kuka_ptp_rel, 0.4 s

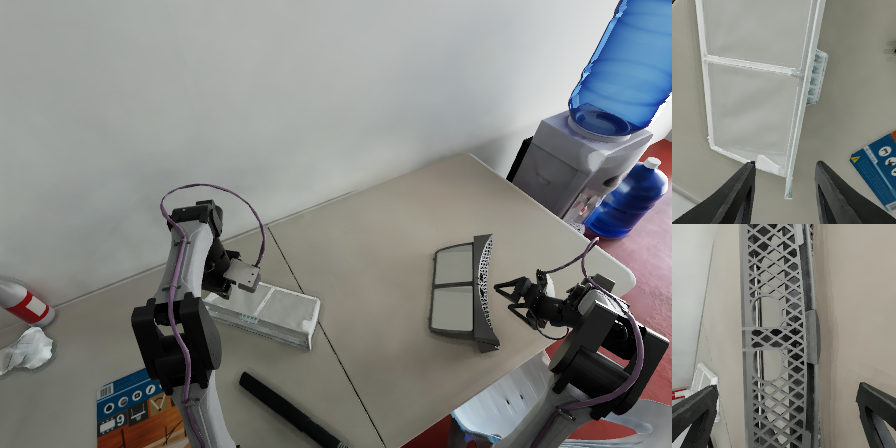R joints -42 124 85 -44 -55 -10, 402 -409 85, 61 56 -57, -18 -60 -78, 89. L joints 10 122 116 -85 1 112, 397 299 158, -2 -2 -100, -98 20 2, 38. Camera -42 17 874, 67 2 -74, 0 -100 -2

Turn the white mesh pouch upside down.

R: PTP_REL {A1 0.00, A2 -0.06, A3 -0.12, A4 0.05, A5 0.00, A6 -0.01}
R: GRIP(89.1)
L: PTP_REL {A1 -0.10, A2 -0.56, A3 -5.69, A4 5.49, A5 -0.21, A6 0.06}
L: GRIP(39.4)
